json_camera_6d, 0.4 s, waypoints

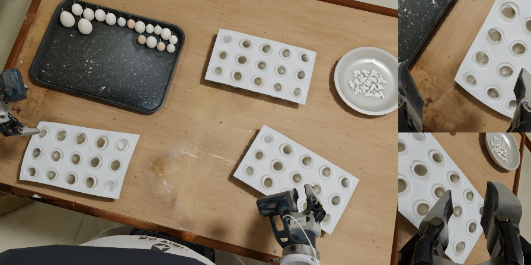R 237 134 938, 18 -75 64, 80 -26 -54, 32. L -398 -50 984, 62 -4 79, 35 91 -23, 101. Camera 1119, 0 -27 -96
{"right": {"position": [0.237, 0.134, 0.938], "rotation": [-0.577, -0.606, -0.548, 0.796, -0.265, -0.544], "gripper": 0.032}, "left": {"position": [-0.398, -0.050, 0.984], "rotation": [0.704, -0.422, -0.572, 0.354, 0.906, -0.233], "gripper": 0.101}}

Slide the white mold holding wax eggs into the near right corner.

{"right": {"position": [0.214, 0.217, 0.972], "rotation": [-0.830, -0.425, -0.362, 0.534, -0.416, -0.736], "gripper": 0.031}, "left": {"position": [-0.466, 0.027, 1.046], "rotation": [0.842, -0.173, -0.511, -0.004, 0.945, -0.327], "gripper": 0.100}}
